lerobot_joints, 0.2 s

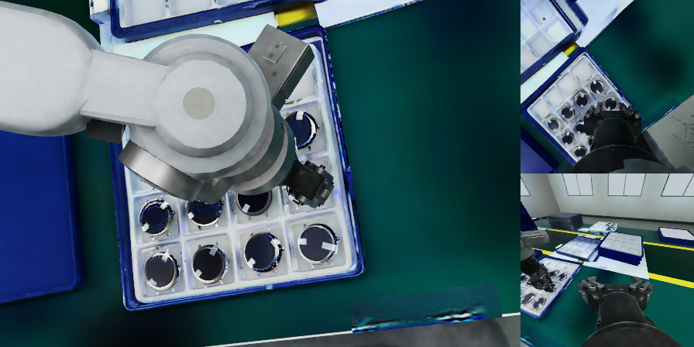R joints -121 72 71 134 19 -32 -38, 296 -344 166, 77 21 -60, 27 -96 1, 102. L joints 163 85 -90 -104 -157 20 -60, 249 -72 34, 0 0 -100, -64 -77 0, 45. Camera 114 -225 697, 22 29 -93, -12 -94 -32
{"right_j1.pos": -120.9, "right_j2.pos": 72.0, "right_j3.pos": 70.8, "right_j4.pos": 134.3, "right_j5.pos": 19.0, "right_j6.pos": -32.2, "right_j7.pos": -37.6, "right_grip.pos": 100, "left_j1.pos": 162.6, "left_j2.pos": 85.3, "left_j3.pos": -89.8, "left_j4.pos": -104.5, "left_j5.pos": -156.5, "left_j6.pos": 20.3, "left_j7.pos": -60.2, "left_grip.pos": 44}

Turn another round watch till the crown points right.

{"right_j1.pos": -120.9, "right_j2.pos": 72.0, "right_j3.pos": 70.8, "right_j4.pos": 134.3, "right_j5.pos": 19.0, "right_j6.pos": -32.2, "right_j7.pos": -37.6, "right_grip.pos": 100, "left_j1.pos": 161.3, "left_j2.pos": 83.8, "left_j3.pos": -89.5, "left_j4.pos": -106.3, "left_j5.pos": -151.2, "left_j6.pos": 26.3, "left_j7.pos": -56.4, "left_grip.pos": 37}
